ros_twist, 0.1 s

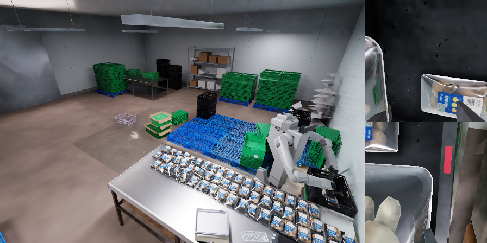R 561 37 97, 11 33 -94, 58 -79 -21, 0. L 451 206 88, 7 -27 -96, -55 79 -27, 53. Base. Camera 960 -2043 1727, -79 42 -45, 47 88 0

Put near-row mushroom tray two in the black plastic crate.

right_twist: {linear: {x: -0.035, y: 0.042, z: -0.017}, angular: {x: -0.03, y: 0.06, z: -0.05}}
right_gripper: {position: 0.000}
left_twist: {linear: {x: -0.031, y: 0.046, z: -0.006}, angular: {x: -0.02, y: -0.01, z: 0.04}}
left_gripper: {position: 0.054}
cmd_vel: {linear: {x: 0.000, y: 0.000}, angular: {z: 0.01}}
